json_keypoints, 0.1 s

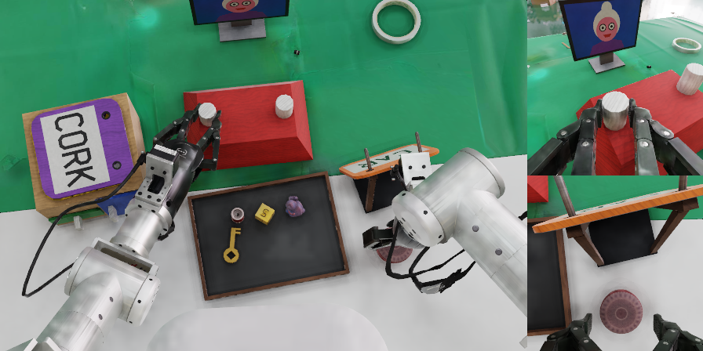R 321 -251 64, -1 0 -100, -4 -100 0, 81. L 579 54 89, 80 -41 -44, -45 -89 2, 31. Camera 139 1 1314, 25 -3 -97, -11 -99 0
{"right": {"points": [321.4, -251.5, 184.1, 322.6, -201.2, 64.1, 318.9, -301.8, 64.1]}, "left": {"points": [483.3, 103.5, 141.8, 567.5, 31.3, 89.5, 590.5, 76.8, 88.6]}}

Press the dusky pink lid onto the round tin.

{"right": {"points": [320.5, -250.9, 183.3, 321.5, -199.5, 63.4, 317.8, -301.9, 63.2]}, "left": {"points": [481.8, 101.3, 141.2, 561.6, 21.1, 88.4, 592.9, 81.9, 87.7]}}
